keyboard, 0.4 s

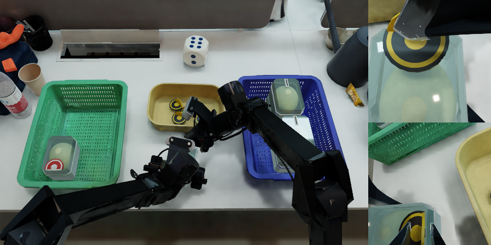R 6 777 407, -79 62 -4, 23 34 91, 25. L -14 828 344, 16 77 62, 97 0 -26, 78. Camera 872, 0 86 51, 100 0 0

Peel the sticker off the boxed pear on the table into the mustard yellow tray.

R> r1 x25 L> d1 r1 w2 x15
